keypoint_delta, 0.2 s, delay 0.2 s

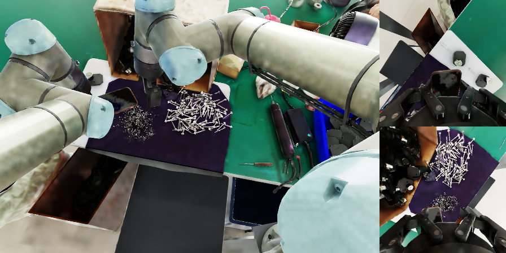R -78 606 395, -13 99 -5, 35 0 -94, 87. L -233 661 372, 13 99 9, -50 -1 87, 80. Camera 747, 7 90 44, 100 -8 0

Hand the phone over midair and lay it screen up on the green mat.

R500500500498499504501499496 L325541535479496469492494606
